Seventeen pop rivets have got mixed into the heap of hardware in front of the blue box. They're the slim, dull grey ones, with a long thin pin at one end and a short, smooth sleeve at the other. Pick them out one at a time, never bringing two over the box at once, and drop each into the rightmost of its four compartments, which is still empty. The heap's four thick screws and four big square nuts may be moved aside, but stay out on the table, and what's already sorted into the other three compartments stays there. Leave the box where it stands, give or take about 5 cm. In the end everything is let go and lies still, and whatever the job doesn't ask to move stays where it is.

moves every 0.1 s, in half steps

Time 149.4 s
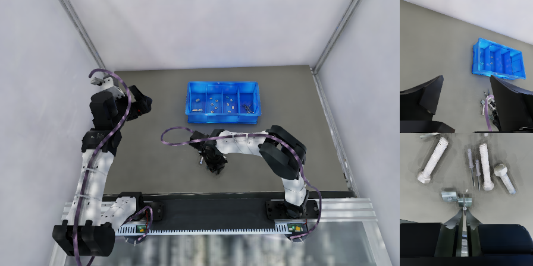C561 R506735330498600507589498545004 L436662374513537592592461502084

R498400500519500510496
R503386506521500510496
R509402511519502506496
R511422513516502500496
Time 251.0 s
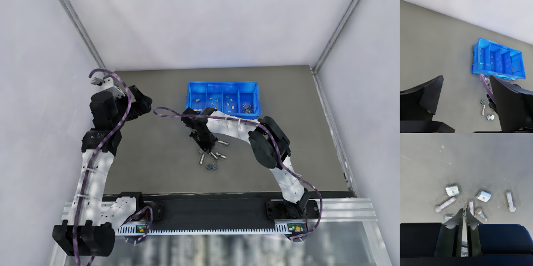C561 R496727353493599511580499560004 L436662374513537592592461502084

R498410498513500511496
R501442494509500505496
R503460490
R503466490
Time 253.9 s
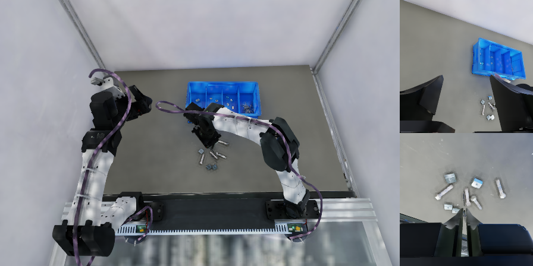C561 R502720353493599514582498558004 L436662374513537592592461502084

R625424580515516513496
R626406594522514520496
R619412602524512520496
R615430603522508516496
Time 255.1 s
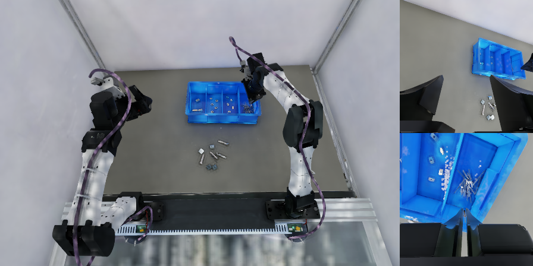C561 R548713408490592537596498529004 L436662374513537592592461502084

R490556561515498509496
R486540542515494509496
R489518527513494507496
R490502523511496507496
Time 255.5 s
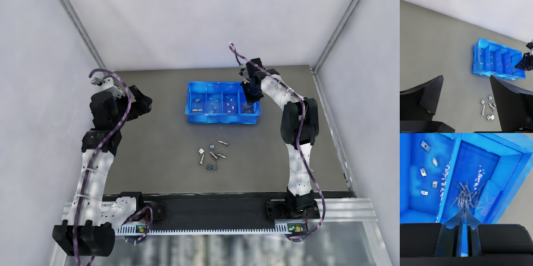C561 R547720411490591539596499529004 L436662374513537592592461502084

R492492523509496505496
R494492519507496505496
R493492515507496505496
R493490515507496505496
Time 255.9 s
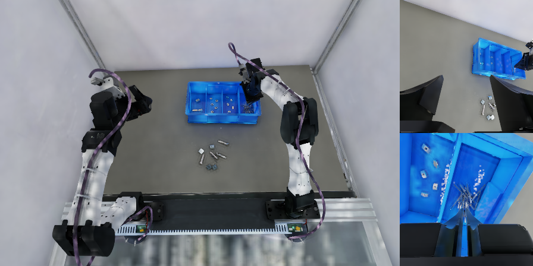C561 R547721412489591540596499529004 L436662374513537592592461502084

R493488515507496505496
R495490511506496503496
R497492508
R499492506
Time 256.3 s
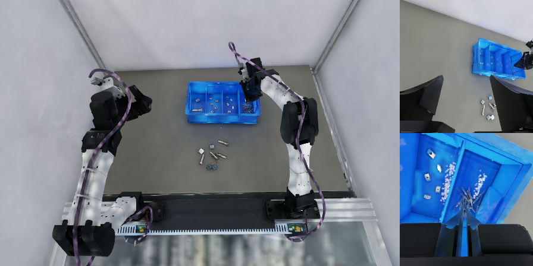C561 R546720413486590542595500531004 L436662374513537592592461502084

R500494502
R502496500
R502496500
R502496500
R502496500
R502496500
R502496498
R502496500
R502496500
R502496498
hold
R500496498
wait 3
R500496498500500500514
R500496498500500500506
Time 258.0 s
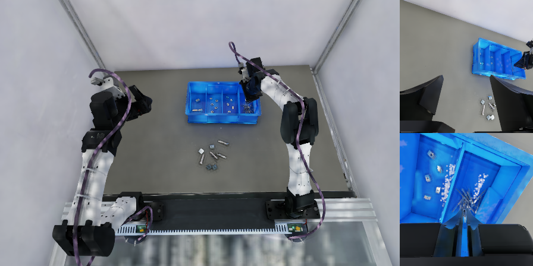C561 R546720414486589543595500531009 L436662374513537592592461502084

hold
hold
hold
hold
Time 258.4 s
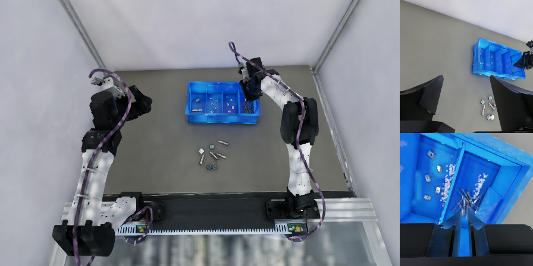C561 R546720414486589543595500531010 L436662374513537592592461502084

hold
R500482498
R500466496
R485436475494498499500
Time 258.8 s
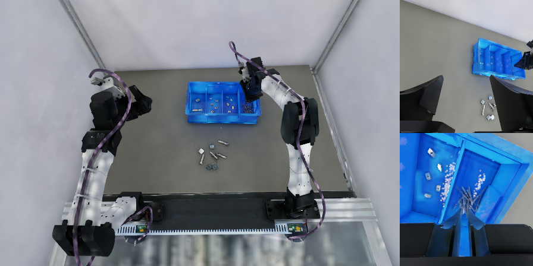C561 R546719413486590542595500531010 L436662374513537592592461502084

R470404461492494499500
R446412425487490495500
R422438387483484494500
R409482357475482490500
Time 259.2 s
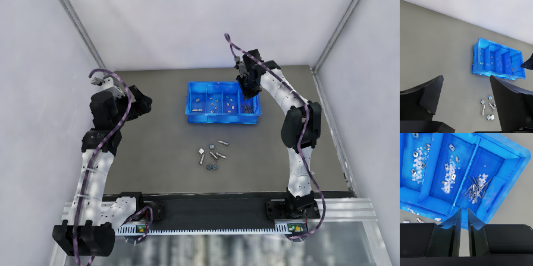C561 R539704405484590540593500537010 L436662374513537592592461502084

R410516346471482489500
R418542352468486485500
R425550357470488483500
R428550363472490483500
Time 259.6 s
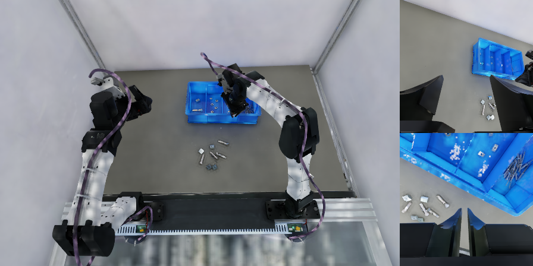C561 R526706386484595527588501547010 L436662374513537592592461502084

R428550363474490483500
R428552367476490482500
R430560368478490482500
R435570372478490482500
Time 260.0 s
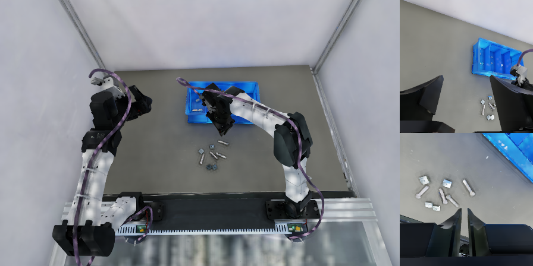C561 R511713363488598515583501556010 L436662374513537592592461502084

R439580376478490480500
R454578402482496482500
R466576425486500483500
R487570455488504485500
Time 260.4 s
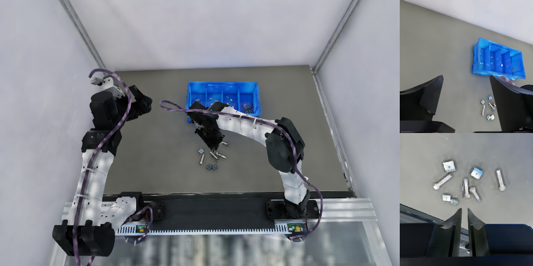C561 R502718349491599509579502561010 L436662374513537592592461502084

R500558476491506487500
R503546490493504489500
R503542492495504490500
R505542491495502488500
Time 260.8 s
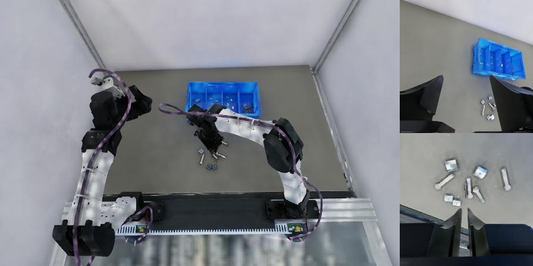C561 R502719348492599508580502560010 L436662374513537592592461502084

R505542491495502488500
R505538491495502488500
R505526491495500492500
R501510494
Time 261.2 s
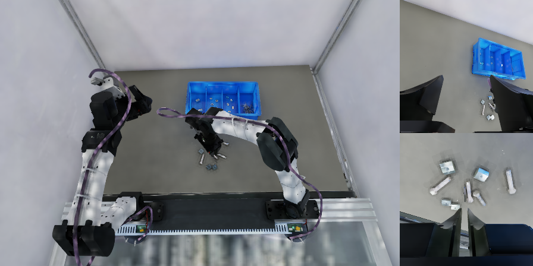C561 R503725347497600505581500559010 L436662374513537592592461502084

hold
R498494500
R500494502
R500494502
R500494502
R500494502
R500494502
R500496502
R500496502
R500496502
R500496502
R500496502
R500496502
R500496502
R500496500
R500496500
R496506502502500504500
R494516503505498506500
R494528503505498506500
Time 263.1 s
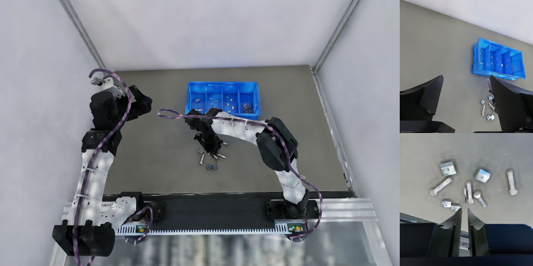C561 R503726346496600505581500559010 L436662374513537592592461502084

R494536503505498506500
R492526505505498508500
R490520505505498506500
R492512505505500506500
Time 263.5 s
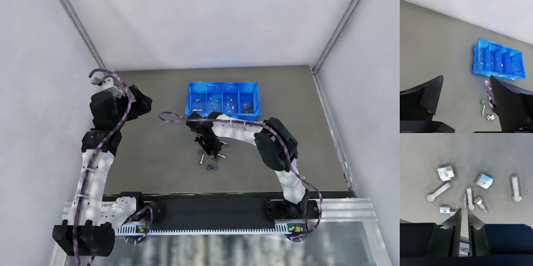C561 R502730347495600507580500560010 L436662374513537592592461502084

R492506503
R496506500
R498504500
hold
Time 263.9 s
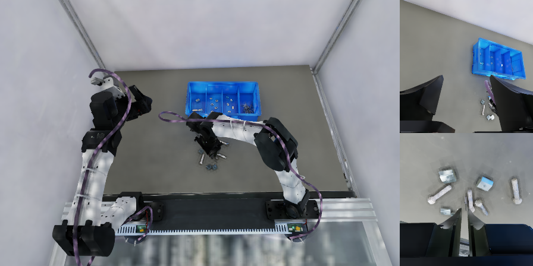C561 R502731347494600508580501560010 L436662374513537592592461502084

hold
hold
R500508498500500498500
R502516498498500496500
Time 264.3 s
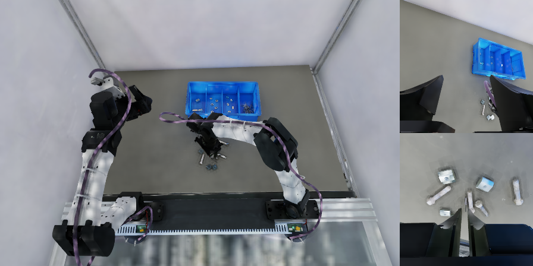C561 R502731347494600507580501560010 L436662374513537592592461502084

R504520496497500494500
R506524495495498494500
R505528493495498492500
R507530493495498492500
R507530493493500493500
R507530493493500493500
R507530493493500493500
R507530493493500493500
R507530493493500493500
R507526493495500492500
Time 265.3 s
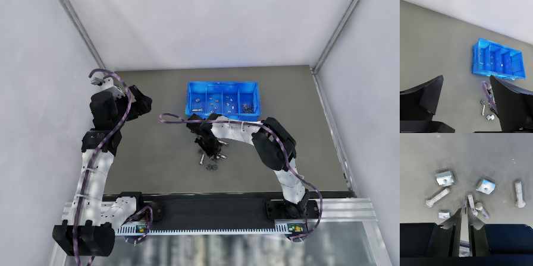C561 R503734346496600506580500560010 L436662374513537592592461502084

R504516496
hold
hold
hold
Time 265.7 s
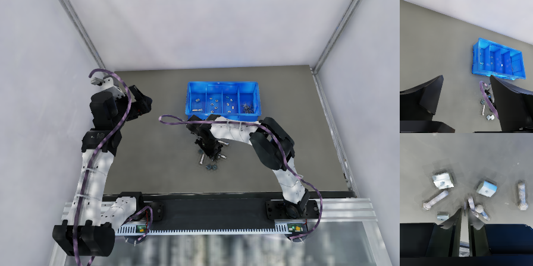C561 R503735346497600505580499560010 L436662374513537592592461502084

R500500498500500500490
R500500498500500500490
R498500498500500500495
R498500496
R496500496
R498500496
R498500496
R496500496
R496500496
R496500496
R498500496
R498500496
R496500496
R498482498
R500464500
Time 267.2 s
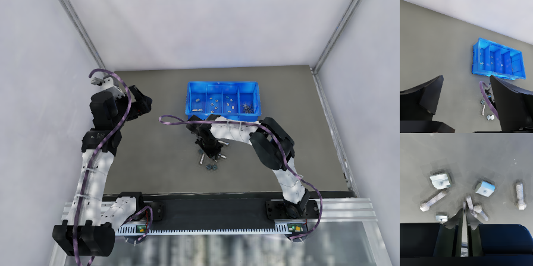C561 R503735347498600506580498560005 L436662374513537592592461502084

R520424514502504504496
R535384531507508509496
R562356558514512515496
R583336582522516520496
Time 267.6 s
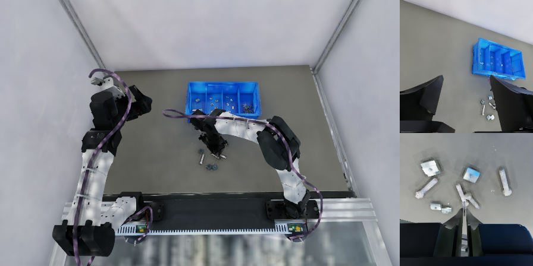C561 R507729348499600505582498558005 L436662374513537592592461502084

R599344600524516520496
R607364604524516518496
R609390607524512514496
R608406612523512512496
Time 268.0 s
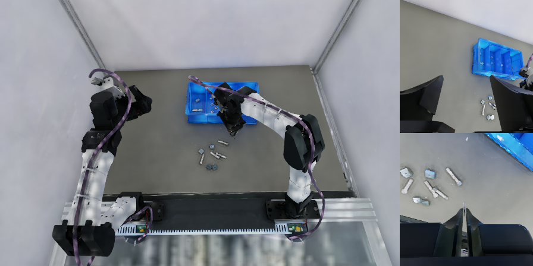C561 R523711364492598516588499547005 L436662374513537592592461502084

R599418623526510513496
R590424632528508515496
R577442643528508515496
R566464652526508515496
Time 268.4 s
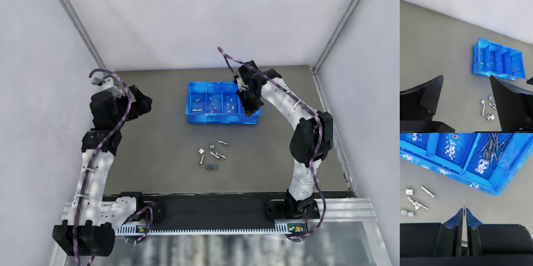C561 R542701386490595529593498537005 L436662374513537592592461502084

R544508654526508513496
R530538654526508513496
R512566617525506511496
R497576591523502512496
